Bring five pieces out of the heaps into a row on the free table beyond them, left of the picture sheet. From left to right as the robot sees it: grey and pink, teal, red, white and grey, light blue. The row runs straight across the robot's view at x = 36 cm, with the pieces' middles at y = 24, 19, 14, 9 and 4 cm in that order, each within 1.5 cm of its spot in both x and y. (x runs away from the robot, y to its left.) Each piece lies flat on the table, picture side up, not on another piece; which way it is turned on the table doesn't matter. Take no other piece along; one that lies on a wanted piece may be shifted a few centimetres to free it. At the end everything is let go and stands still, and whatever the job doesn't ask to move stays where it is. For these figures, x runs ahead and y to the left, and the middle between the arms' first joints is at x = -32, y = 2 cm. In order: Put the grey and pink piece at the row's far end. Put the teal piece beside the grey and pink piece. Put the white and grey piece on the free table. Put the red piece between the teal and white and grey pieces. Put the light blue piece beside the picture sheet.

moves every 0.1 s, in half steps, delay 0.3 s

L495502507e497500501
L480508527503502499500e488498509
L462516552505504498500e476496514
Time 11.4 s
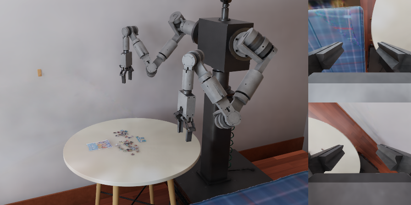C519 R452660812500600501541499591075e496628790 L533657586497600502467497594076e580627573

L448524577508506496500e465494521
L440532600510508495500e456490528
L435538619511508493500e447486534
L435544632509506493500e441482540
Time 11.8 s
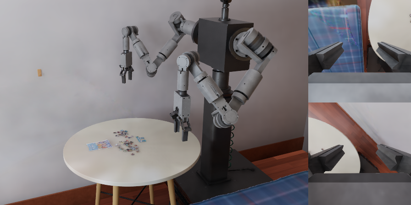C519 R452660812500600501541499591075e496628790 L527660595500600505469496595076e575625575

L438550641507504492500e436476547
L441556643505502491500e432472552
L447560638503498492500e432468558
L450564631498494493500e433464561
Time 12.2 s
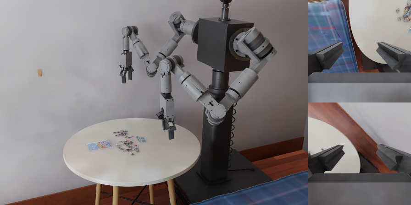C519 R452660812500600501541499591075e496628790 L514671622507599511472491596076e564621583

L449566616495492496500e434458565
L446566595492488499500e440456565
L442564577490484503500e446456567
L434558557489484507500e453456566
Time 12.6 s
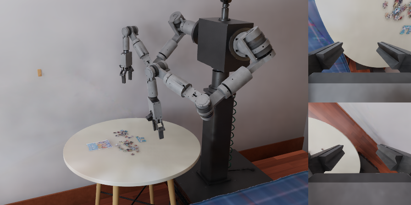C519 R452660812500600501541499591075e496628790 L503685649512599511467494594076e550614595

L429548538488484510500e458458563
L423538525488482515500e466460558
L421528514489484517500e473464552
L424516504491486518500e477468545
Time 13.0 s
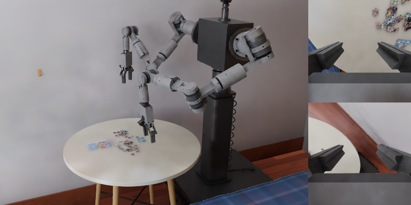C519 R452660812500600501541499591075e496628790 L490698660508600503454501589076e540605608

L434508501492490516500e484474537
L447502500493494512500e489480530
L469498504497496508500e494488517
L488498504e498496506
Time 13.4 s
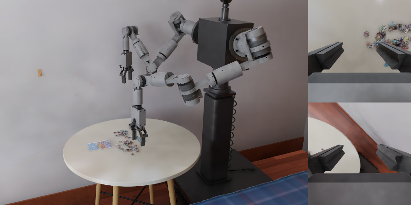C519 R452660812500600501541499591075e496628790 L475703660496600496444501583076e535599617

L498498506
L498498506
L499500504
L501500504
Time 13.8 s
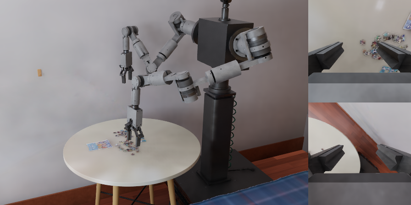C519 R452660812500600501541499591075e496628790 L471703660493600495442501582076e534597621

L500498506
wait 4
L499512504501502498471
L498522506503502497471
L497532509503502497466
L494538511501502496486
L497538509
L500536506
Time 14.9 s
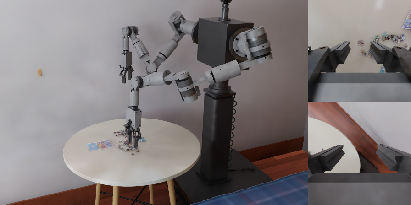C519 R452660812500600501541499591075e496628790 L470706661494600496444500583036e534598625

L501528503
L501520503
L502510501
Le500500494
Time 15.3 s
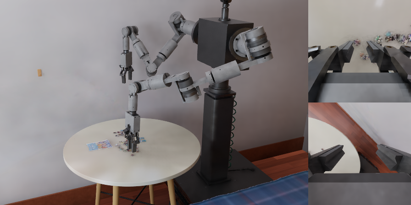C519 R452660812500600501541499591075e496628790 L469713663495600497444500583032e536601632

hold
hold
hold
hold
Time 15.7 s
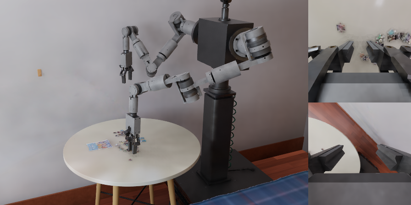C519 R452660812500600501541499591075e496628790 L470715663496600497445500583032e536602633

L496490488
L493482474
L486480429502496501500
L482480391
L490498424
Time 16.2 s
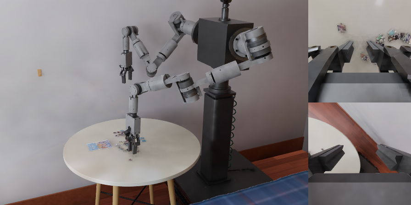C519 R452660812500600501541499591075e496628790 L469714661496600497445500583032e536602629

L499518480
L501522504
L502518501
L502510501
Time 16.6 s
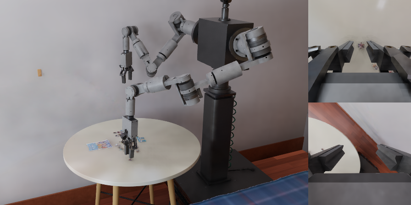C519 R452660812500600501541499591075e496628790 L467713647495600497443500582032e535600619

hold
hold
hold
L500506500
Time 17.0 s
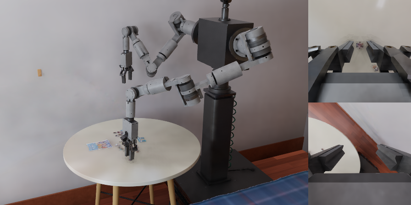C519 R452660812500600501541499591075e496628790 L467715647495600497443499582032e536602622

L502512501
L504514501
L502514501
L500510500
L500508500
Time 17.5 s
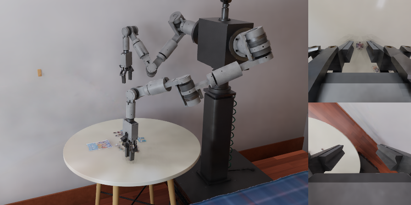C519 R452660812500600501541499591075e496628790 L467717647495600497443499582032e536603623

L500506500
L500504500
L500502500500500500495
L500500500500500500495
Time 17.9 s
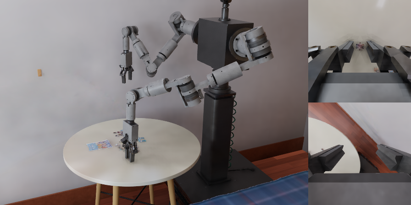C519 R452660812500600501541499591075e496628790 L467718647495600497443499582032e537604624

L500500500500500500495
L500500500500500500495
L499500502500500500495
L499500502500500500495
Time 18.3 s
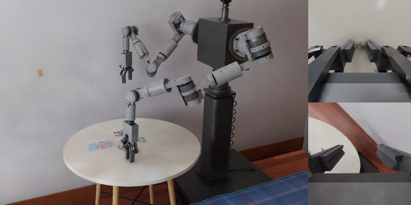C519 R452660812500600501541499591075e496628790 L467719646495600497443500582027e537604625

L499500502500500500495
L500500500500500500495
L500502500500500500495
L500500500500500500495
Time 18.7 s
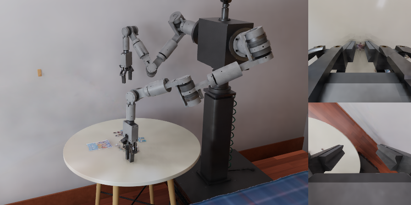C519 R452660812500600501541499591075e496628790 L467719646495600497443500582021e537604625

L500498500500500500495
L500500500500500500495
L500500500500500500509
hold
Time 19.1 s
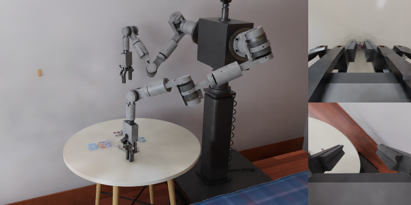C519 R452660812500600501541499591075e496628790 L467718647496600497443500582018e537604625

hold
hold
L499492497
L497482497
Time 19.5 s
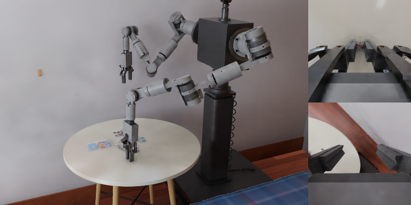C519 R452660812500600501541499591075e496628790 L467718647496600497443500582018e537603625

L486474486499508504500
L477468477497514508500
L463474450495528513500
L451480431494540517500
L441490417492544521500
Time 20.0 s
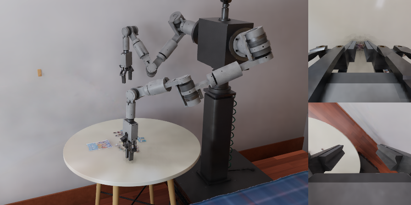C519 R452660812500600501541499591075e496628790 L465714645493600497447499585018e536602619

L437496417494548523500
L444506426495542519500
L451512435496534516500
L473520464497518509500
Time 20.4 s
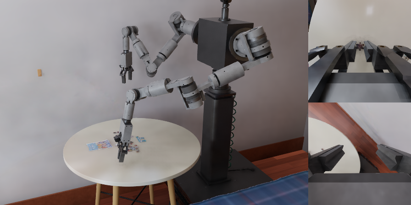C519 R452660812500600501541499591075e496628790 L453711629477597497480498598018e538600606

L491524488499506504500
L498520499
L500514500
L500506500500500500514
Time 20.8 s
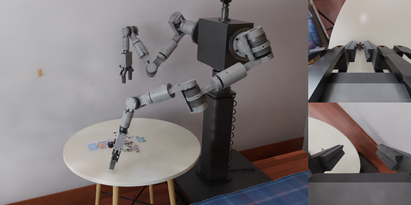C519 R452660812500600501541499591075e496628790 L446714621469595499497500600018e540602601

L500502500500500500508
L500500500500500500505
hold
hold
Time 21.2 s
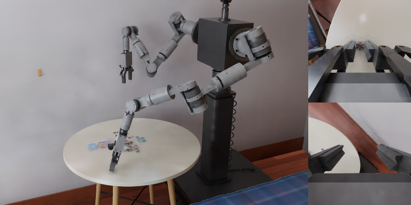C519 R452660812500600501541499591075e496628790 L446716620469595499497500600028e540603603

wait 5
L499492502
L497482503
L500474534499498502500
L504468565499496504500
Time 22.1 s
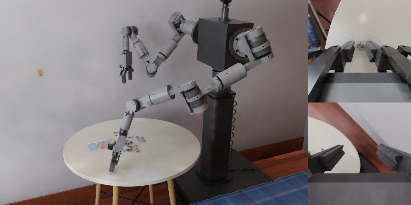C519 R452660812500600501541499591075e496628790 L446716621469595500497499600027e540603603

L507472596498496506508
L507476613498494506508
L508486629498496506512
L508494631497494508508
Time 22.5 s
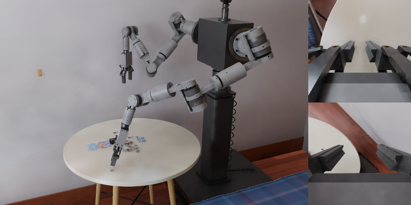C519 R452660812500600501541499591075e496628790 L447711633467594498492500600028e539602605

L508498624497494508507
L509500616500496506500
L508506588501496504500
L507514562
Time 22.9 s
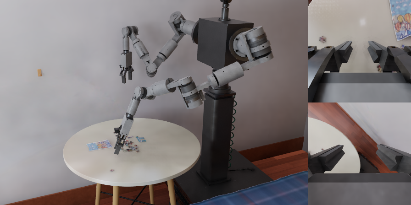C519 R452660812500600501541499591075e496628790 L449709660463593495487500599040e537602619

L505518534
L502518511
L503516503
L502512501
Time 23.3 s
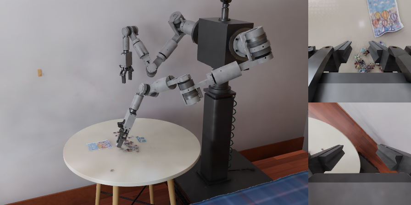C519 R452660812500600501541499591075e496628790 L450711674461592494485500599041e537604631

L500506500
hold
hold
hold
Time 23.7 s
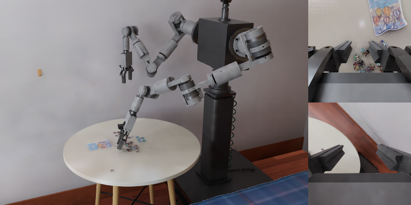C519 R452660812500600501541499591075e496628790 L450713673461592494485500599041e538605633

L502508501500498500473
L503514499500498500473
L502514501500500500468
L502514501500500500488
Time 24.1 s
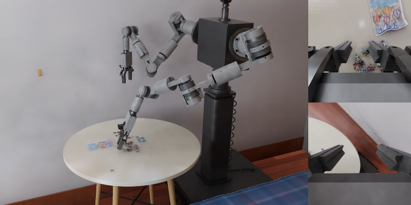C519 R452660812500600501541499591075e496628790 L450714673461592493485501599033e538606634

L501512503
L499510502
L500506500
L500504500
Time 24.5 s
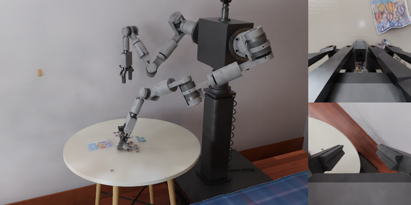C519 R452660812500600501541499591075e496628790 L450716673461592493484500599000e539607636

L499502497
L496502492499500502500
L495502483499500504500
L494500476499500504500e494492470
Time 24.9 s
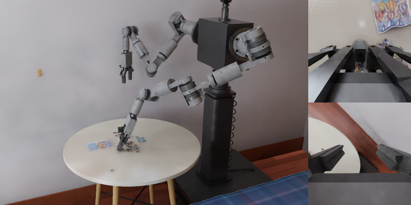C519 R452660812500600501541499591075e496628790 L450717673461592493484500599000e539607636

L496500471501500504500e492492463
L496500464498498506500
L500500460498498506500
L503500463498498506500
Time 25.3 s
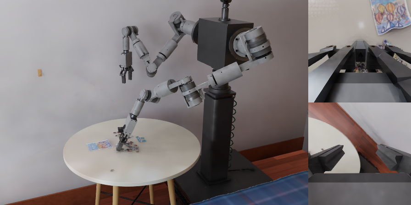C519 R452660812500600501541499591075e496628790 L449717671457590494485499599000e539607632

L503502469
L503502480
L502500490
hold
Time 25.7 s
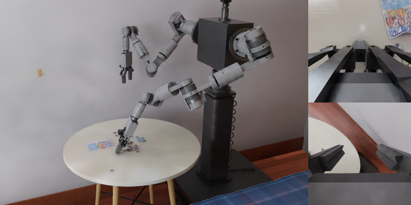C519 R452660812500600501541499591075e496628790 L449717663454589492482500598000e539607624

hold
hold
hold
L500492500
